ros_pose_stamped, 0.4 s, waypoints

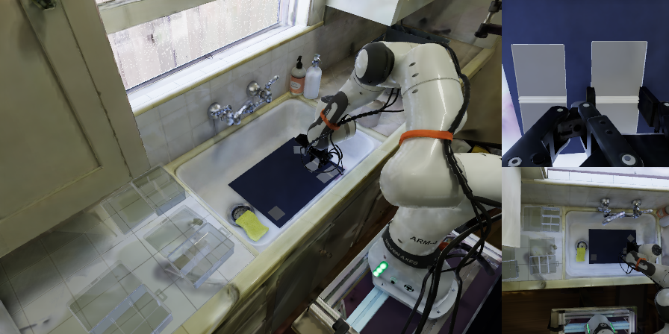R 497 -316 -153, 1 -2 -100, 100 -5 1, 46. Camera -49 565 868, 51 -46 -73, -67 -74 0
pose: {position: {x: 0.4974, y: -0.3155, z: -0.1527}, orientation: {x: 0.726, y: 0.688, z: -0.002, w: 0.012}}
gripper: {position: 0.0461}

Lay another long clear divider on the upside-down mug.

pose: {position: {x: 0.5169, y: -0.3502, z: 0.0000}, orientation: {x: 0.565, y: 0.825, z: 0.000, w: 0.008}}
gripper: {position: 0.0063}
